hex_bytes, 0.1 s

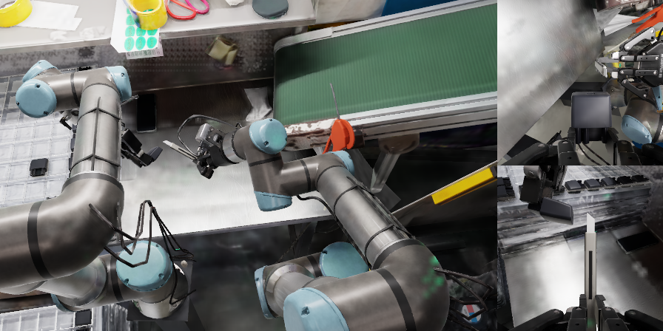R -135 980 617, -58 76 29, 31 -13 94, 12. L -272 932 583, 68 64 -36, 56 -77 -30, 36. Camera 1190, 0 85 52, 100 0 0

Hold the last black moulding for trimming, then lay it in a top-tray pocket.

7C980C8428107A9810FF4800800800800800800FF2
